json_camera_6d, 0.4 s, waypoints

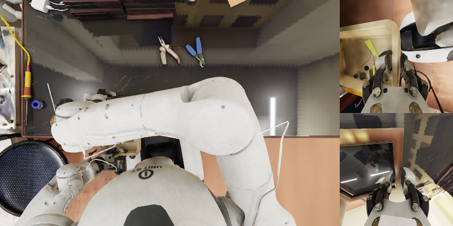R -225 -53 621, -6 -34 94, 2 -94 -34, 19. L -220 188 804, 58 -22 79, 3 97 25, 20. Camera 656, 4 1 -100
{"right": {"position": [-0.225, -0.053, 0.621], "rotation": [-0.998, -0.001, -0.067, 0.024, -0.941, -0.338], "gripper": 0.019}, "left": {"position": [-0.220, 0.188, 0.804], "rotation": [0.817, 0.123, -0.564, 0.029, 0.967, 0.252], "gripper": 0.020}}

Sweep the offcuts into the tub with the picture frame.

{"right": {"position": [-0.225, -0.060, 0.620], "rotation": [-0.998, 0.001, -0.066, 0.020, -0.946, -0.322], "gripper": 0.000}, "left": {"position": [-0.228, 0.202, 0.805], "rotation": [0.820, 0.097, -0.564, 0.057, 0.967, 0.250], "gripper": 0.000}}
